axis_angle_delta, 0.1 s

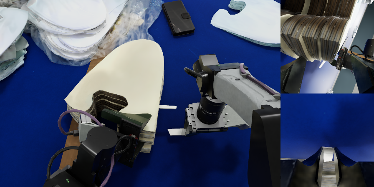R 275 -122 33, -6 -2 -100, -100 -4 6, 20. L 247 12 102, 80 -37 -48, 44 -19 88, 87. Camera 1 0 711, 50 3 -86, 1 -100 -2

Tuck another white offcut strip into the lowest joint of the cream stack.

right position: -0.3 1.2 1.1; rotation: 0.29 -0.51 -0.81 3.7; gripper: 0.0
left position: 0.0 0.0 0.0; gripper: 8.7
